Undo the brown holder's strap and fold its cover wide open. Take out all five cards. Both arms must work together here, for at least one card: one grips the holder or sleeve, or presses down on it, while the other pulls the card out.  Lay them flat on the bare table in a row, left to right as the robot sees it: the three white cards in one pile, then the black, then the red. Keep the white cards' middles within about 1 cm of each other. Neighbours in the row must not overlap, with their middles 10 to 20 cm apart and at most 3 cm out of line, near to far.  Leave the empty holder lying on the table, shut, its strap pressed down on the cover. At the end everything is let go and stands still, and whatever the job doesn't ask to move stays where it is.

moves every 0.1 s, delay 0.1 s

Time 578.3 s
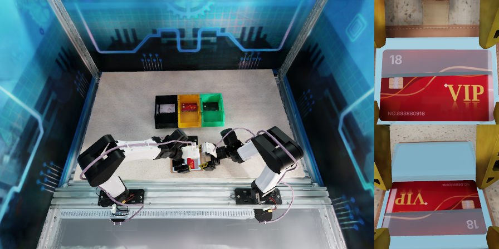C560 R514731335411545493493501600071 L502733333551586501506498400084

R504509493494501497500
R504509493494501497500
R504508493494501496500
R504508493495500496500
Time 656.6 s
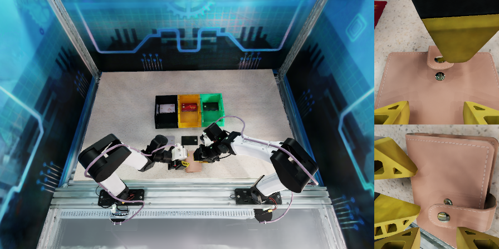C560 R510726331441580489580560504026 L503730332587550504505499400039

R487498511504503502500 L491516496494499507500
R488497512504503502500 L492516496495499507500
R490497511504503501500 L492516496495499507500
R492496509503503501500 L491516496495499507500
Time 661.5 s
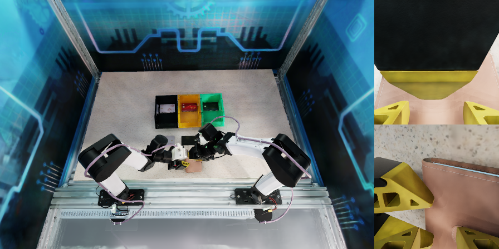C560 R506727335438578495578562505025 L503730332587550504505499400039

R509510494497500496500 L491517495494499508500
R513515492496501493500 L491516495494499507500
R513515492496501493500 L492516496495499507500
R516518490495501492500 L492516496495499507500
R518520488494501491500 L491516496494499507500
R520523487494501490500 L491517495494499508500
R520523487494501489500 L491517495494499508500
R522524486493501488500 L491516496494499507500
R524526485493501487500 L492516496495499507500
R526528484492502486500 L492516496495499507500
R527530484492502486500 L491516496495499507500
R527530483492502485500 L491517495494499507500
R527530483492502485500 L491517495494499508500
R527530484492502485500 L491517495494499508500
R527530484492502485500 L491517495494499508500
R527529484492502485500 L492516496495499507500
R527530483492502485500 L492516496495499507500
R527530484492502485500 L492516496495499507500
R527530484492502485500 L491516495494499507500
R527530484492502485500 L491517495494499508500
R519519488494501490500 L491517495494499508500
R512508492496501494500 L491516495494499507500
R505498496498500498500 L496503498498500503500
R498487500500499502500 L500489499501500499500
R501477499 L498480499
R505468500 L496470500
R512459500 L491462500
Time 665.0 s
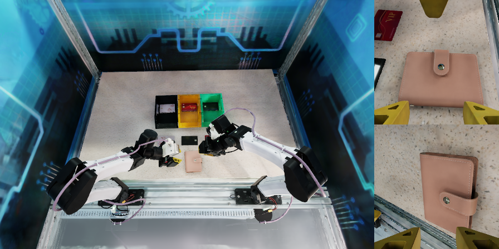C560 R518715337440580497580561504025 L493717332585552506509497400039

R508485493499497503500 L493487496502504497500
R508485494499497504500 L494486496502504497500
R508484494500497504500 L494485495502504496500
R507484493500497504500 L494487495502504497500
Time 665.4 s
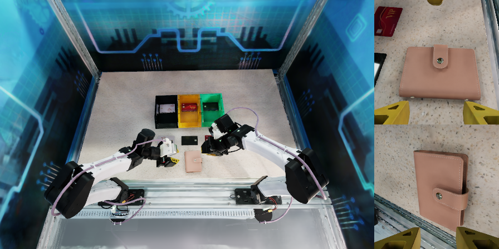C560 R521714337440580497580560503025 L490716332585552506509497400039

R504486492500497504500 L496488495502504497500
R501487492499497504500 L499490495501504497500
R500488492499497503500 L500490495501504497500
R500489493499497503500 L500490496501504497500
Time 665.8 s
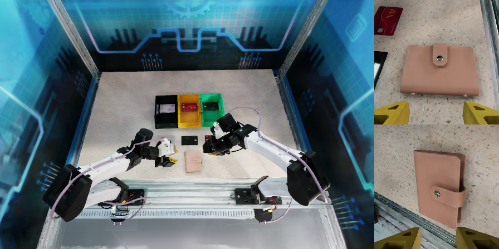C560 R522714337439580497579561504025 L489716331585552506508497400039

R500489493499497503500 L500490496501504497500
R499489494499498504500 L501489497502504497500
R499488494499498504500 L501489497502503496500
R499488494499498504500 L501489498502503496500
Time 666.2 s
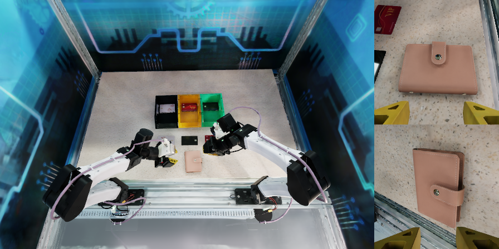C560 R522714336439579496579561505025 L489716331585552505508497400039

R499488494499498504500 L501489498502503496500
R499488494499498503500 L501489498502503496500
R499489494499498503500 L501489498502503496500
R499489496500498503500 L501489497502503496500
R499490497500498503500 L501490498502503497500
R499490497500499503500 L501493498501503498500
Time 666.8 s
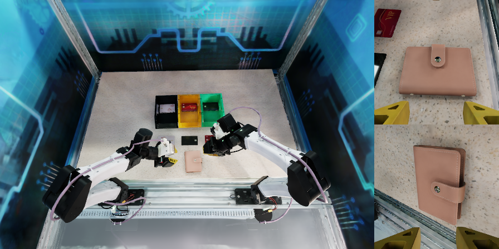C560 R522713336439579495579561505025 L489715331586550504506498400039

R499490498500499503500 L501495499
R499490497500499503500 L501496499
R499490497 L501496499
R499490497 L501496500
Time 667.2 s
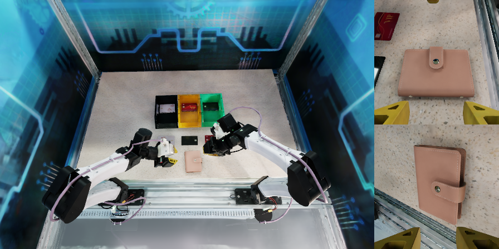C560 R522713336439579495579561505025 L489715331586550504506498400039

R499490497 L501496500
R499491497 L501496500
R499492498 L501496500
R499493499 L501496500
R499493499 L501496500
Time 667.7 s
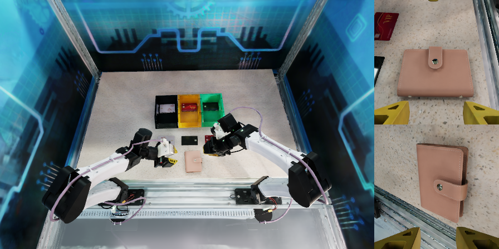C560 R522712335438579495578562505025 L489714330587550503505498400039

R499493499 L501496501
R499493499 L501497501
R499493499 L501497501
R498494500 L501497501
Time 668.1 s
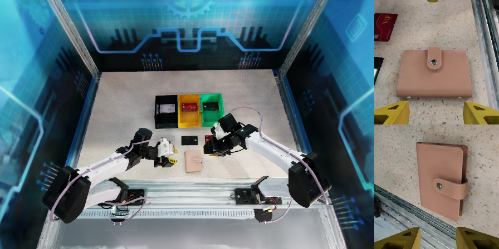C560 R522712335438578494578562505025 L489714330587550503505497400039

R498495501 L501497501
R498496501 L500497501
R499497501 L500497501
R499497502 L501497501
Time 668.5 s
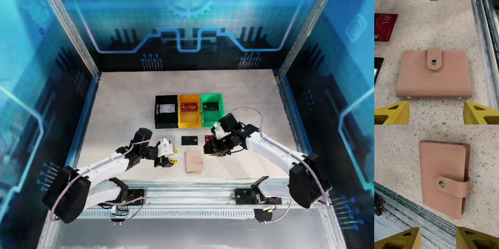C560 R522712335438578494578563505025 L489714330587550503505497400039

R499497502 L501498501
R499497502 L501498501
R498497502 L501498501
R498497502 L501498501
R499498501 L501498501
L501498501
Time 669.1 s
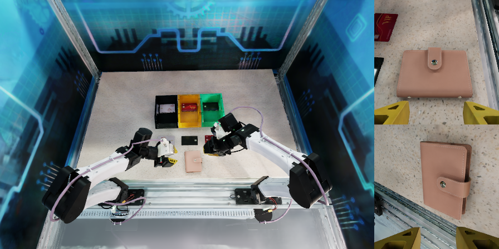C560 R522711335437578494578563505025 L489714330587550503505497400039

L501498501
hold
hold
hold
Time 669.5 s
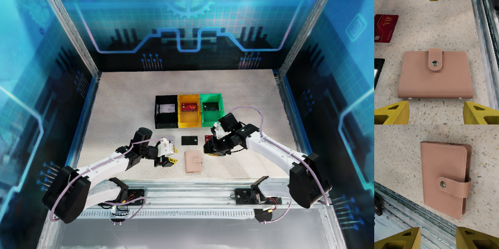C560 R522711335437578495578563505025 L489714331587550503505498400039

hold
hold
